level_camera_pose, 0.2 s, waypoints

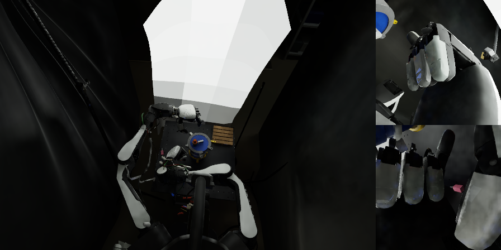R 7 1120 492, 17 99 0, 0 0 -100, 32, tips 38 101 69, 41 43 74, 22 74 4, 36 74 -10, 49 73 -28. L 51 963 637, 40 80 -44, 88 -21 42, 64, tips 22 -115 86, 21 -25 88, 23 -73 23, 40 -70 13, 57 -68 2. Camera 1168, 2 83 56, 100 -3 0
R502780373517599500500500400032t500500500i500500500m500500500r500500500l500500500 L513741409540580456588479542064t500500500i500500500m500500500r500500500l500500500

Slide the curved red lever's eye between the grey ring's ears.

R500784371518598500500500400029i500499500 L513741409540580456588479542070t500501500i500499500
